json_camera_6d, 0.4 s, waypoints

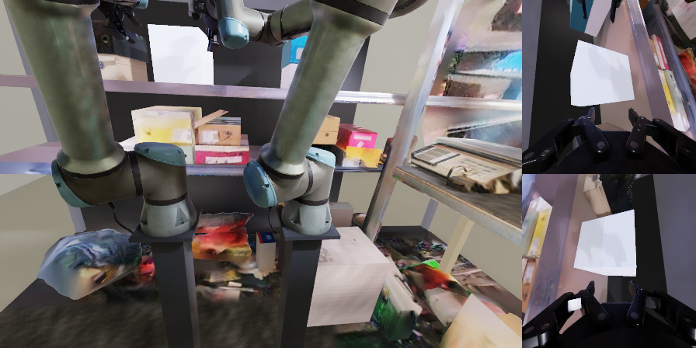R -193 -506 819, -38 -2 93, -5 -100 -4, 72. L -457 -510 785, 19 19 96, -12 98 -17, 72. Camera -2, 5 -93 -36
{"right": {"position": [-0.193, -0.506, 0.819], "rotation": [-0.924, 0.058, -0.377, -0.048, -0.998, -0.036], "gripper": 0.072}, "left": {"position": [-0.457, -0.510, 0.785], "rotation": [0.975, 0.087, -0.205, -0.123, 0.978, -0.169], "gripper": 0.072}}

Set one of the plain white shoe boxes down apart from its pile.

{"right": {"position": [-0.202, -0.505, 0.818], "rotation": [-0.926, 0.028, -0.377, -0.018, -0.999, -0.028], "gripper": 0.072}, "left": {"position": [-0.461, -0.509, 0.785], "rotation": [0.977, 0.055, -0.206, -0.091, 0.981, -0.171], "gripper": 0.072}}
